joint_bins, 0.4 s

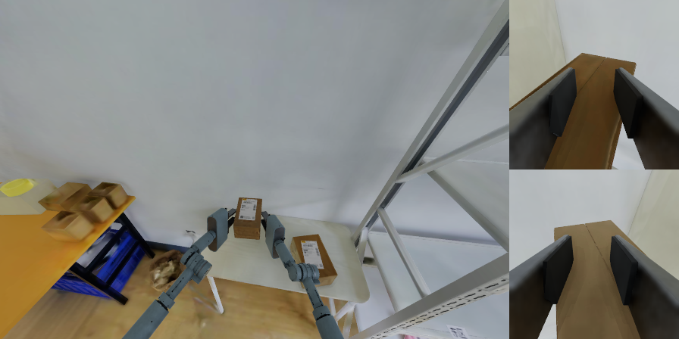R joints 123 -103 -98 -67 13 11 72, 696 -56 187, 92 27 -27, -29 2 -96, 37. L joints -107 -100 122 -89 23 26 -113, 707 93 192, 84 -39 -37, 39 -4 92, 38. Base. Camera 168 -1 883, 80 -1 -61, 0 -100 1

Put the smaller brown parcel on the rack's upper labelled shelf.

128 135 121 110 119 146 146 104 131 125 133 115 134 142 125 104 128 128 128
